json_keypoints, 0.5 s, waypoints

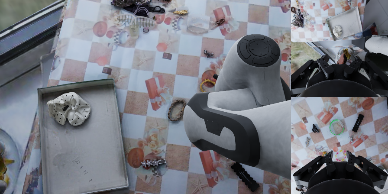R 383 -224 99, -1 -3 -100, -93 36 0, 50. L 335 300 328, 3 1 -100, -100 4 -2, 85. Camera 86 -73 952, 34 5 -94, 14 -99 0
{"right": {"points": [384.1, -220.8, 219.0, 416.0, -236.4, 99.1, 350.6, -211.4, 98.9]}, "left": {"points": [332.4, 298.5, 447.9, 283.1, 302.2, 326.7, 387.9, 298.3, 329.3]}}

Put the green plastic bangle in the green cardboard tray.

{"right": {"points": [395.6, -339.0, 181.8, 427.0, -349.7, 61.8, 363.8, -328.9, 61.8]}}
